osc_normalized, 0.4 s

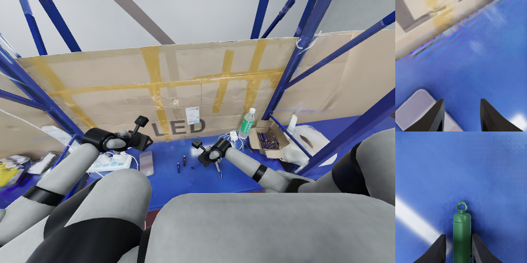R 451 39 14, 28 33 -90, 76 -65 0, 19. L 460 307 175, 58 -28 -77, -42 -91 1, 26. Base. Camera 66 62 652, 70 1 -72, 0 -100 -1

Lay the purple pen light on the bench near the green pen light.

[0.013, 0.011, 0.011, 0.008, -0.009, 0.005, 0.56, 0.000, 0.000, 0.000, 0.000, 0.000, 0.000, 0.42, 0.000, 0.000, 0.000]
